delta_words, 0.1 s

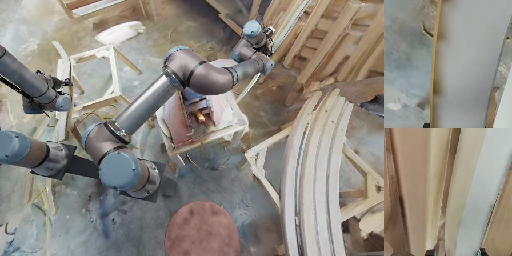R 373 883 845, 49 83 26, 50 -2 -87, 42. L -857 834 665, -14 84 53, -96 3 -29, 42. Camera 1264, -9 92 38, 99 10 0

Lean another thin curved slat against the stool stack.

L up 18 away 1 tipaway 0 close 39
